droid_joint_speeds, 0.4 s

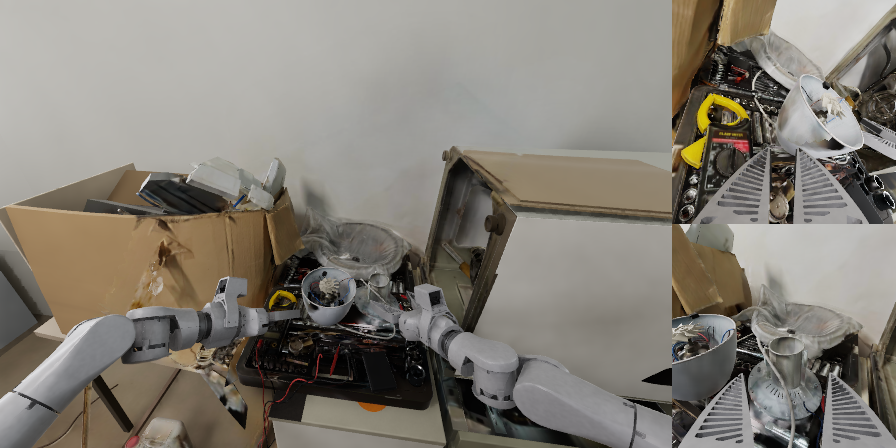R joints -41 -60 -44 -118 57 -8 -27, 618 -127 93, 87 32 -37, 34 -94 0, 104. L joints 54 45 1 -110 -74 49 -3, 569 150 86, 61 -59 -53, -33 -80 51, 31. Base. Camera 45 31 644, 88 0 -47, 0 -100 1

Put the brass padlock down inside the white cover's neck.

[0.00, 0.00, 0.00, 0.00, 0.00, 0.00, 0.00, 0.12, -0.58, 0.57, 0.76, 0.20, 0.97, -0.24, -1.24, 0.73, 0.000, 0.000, 0.000]
